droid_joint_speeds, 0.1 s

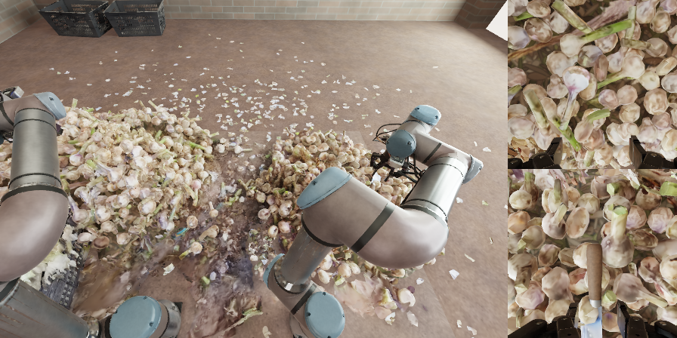R joints 43 -79 89 -99 -90 -12, 479 -595 237, -1 0 -100, 57 82 0, 45. L joints 119 -74 72 -113 -99 38, 581 694 399, 46 7 -88, 15 98 15, 74. Camera -67 -54 964, 63 -2 -78, -2 -100 1

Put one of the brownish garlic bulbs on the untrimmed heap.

[0.00, 0.00, 0.00, 0.00, 0.00, 0.00, 0.49, -0.87, -0.59, 0.31, 0.56, 0.34, -0.89, 0.16]
